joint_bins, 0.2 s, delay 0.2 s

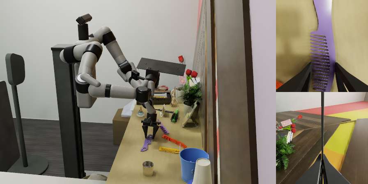R joints -14 64 -8 -98 -16 -76 4, 428 -197 396, 22 95 22, 8 -24 97, 2. L joints -29 -16 -64 -58 -23 41 -53, 400 -226 13, -6 -35 -93, -98 19 -1, 40. Camera 497 -1751 841, -10 93 -34, 99 11 0

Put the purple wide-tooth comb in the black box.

128 128 128 128 128 128 128 0 125 132 127 118 130 134 125 99
